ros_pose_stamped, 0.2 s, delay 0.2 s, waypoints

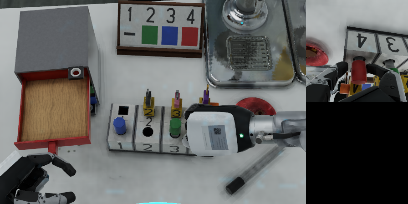R 327 -87 76, 51 5 -86, -11 99 -1, 30, tips 11 109 169, 8 161 177, -1 112 105, -22 117 102, -41 128 102. L 190 163 166, 4 -96 -27, 95 13 -30, 41, tips 13 106 164, 20 168 177, 17 111 102, 38 117 97, 57 126 94. Camera -18 -4 843, 48 3 -88, 2 -100 -3
right_pose: {position: {x: 0.3272, y: -0.0875, z: 0.0763}, orientation: {x: -0.054, y: 0.963, z: 0.010, w: 0.263}}
right_gripper: {position: 0.0303}
right_thumb: {thumb_x: 0.0114, thumb_y: 0.1095, thumb_z: 0.1692}
right_index: {index_x: 0.0075, index_y: 0.1607, index_z: 0.1766}
right_middle: {middle_x: -0.0012, middle_y: 0.1121, middle_z: 0.1045}
right_ring: {ring_x: -0.0219, ring_y: 0.1170, ring_z: 0.1018}
right_little: {little_x: -0.0411, little_y: 0.1276, little_z: 0.1022}
left_pose: {position: {x: 0.1898, y: 0.1631, z: 0.1662}, orientation: {x: 0.453, y: 0.656, z: -0.481, w: 0.364}}
left_gripper: {position: 0.0409}
left_thumb: {thumb_x: 0.0135, thumb_y: 0.1057, thumb_z: 0.1643}
left_index: {index_x: 0.0197, index_y: 0.1684, index_z: 0.1774}
left_middle: {middle_x: 0.0170, middle_y: 0.1115, middle_z: 0.1017}
left_ring: {ring_x: 0.0378, ring_y: 0.1172, ring_z: 0.0968}
left_little: {little_x: 0.0570, little_y: 0.1256, little_z: 0.0935}

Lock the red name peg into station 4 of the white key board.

right_pose: {position: {x: 0.3277, y: -0.0854, z: 0.0814}, orientation: {x: -0.056, y: 0.963, z: 0.017, w: 0.264}}
right_gripper: {position: 0.0377}
right_ring: {ring_x: -0.0219, ring_y: 0.1170, ring_z: 0.1017}
right_little: {little_x: -0.0411, little_y: 0.1276, little_z: 0.1021}
left_pose: {position: {x: 0.1899, y: 0.1636, z: 0.1662}, orientation: {x: 0.453, y: 0.657, z: -0.479, w: 0.366}}
left_gripper: {position: 0.0472}
left_thumb: {thumb_x: 0.0134, thumb_y: 0.1073, thumb_z: 0.1638}
left_index: {index_x: 0.0197, index_y: 0.1682, index_z: 0.1774}
